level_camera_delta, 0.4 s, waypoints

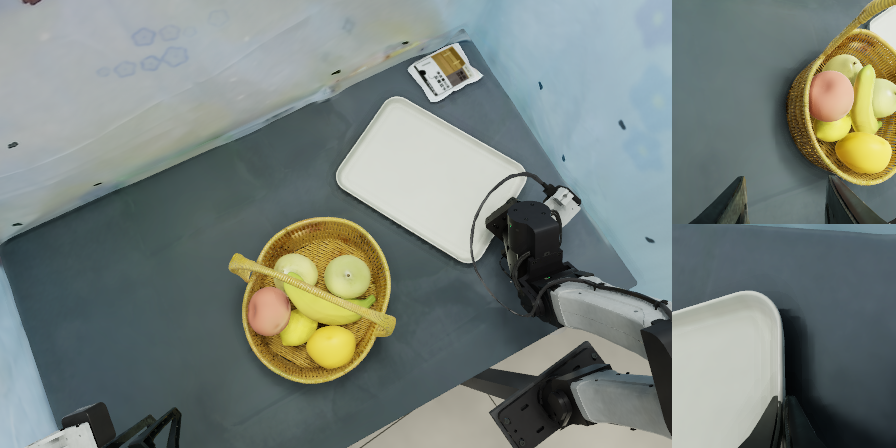R 320 814 241, 16 63 76, 77 40 -49, 3. L -218 618 -98, 16 72 67, 86 -44 27, 40. Camera 841, 0 97 24, 100 0 0

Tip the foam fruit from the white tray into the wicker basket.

R499510496497502502497 L500500500500500500501
